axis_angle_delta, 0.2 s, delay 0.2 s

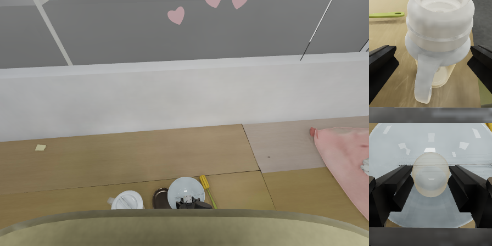R 423 -14 85, 57 9 -82, 15 -99 0, 41. L 259 -60 60, 20 -79 -57, -97 -25 0, 77. Base. Camera 117 -1 1032, 66 0 -75, 0 -100 0

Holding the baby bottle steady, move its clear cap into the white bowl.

right position: 0.2 0.0 -1.9; rotation: 0.20 0.20 -0.96 0.3; gripper: 3.0
left position: -0.5 2.0 1.4; gripper: 7.8
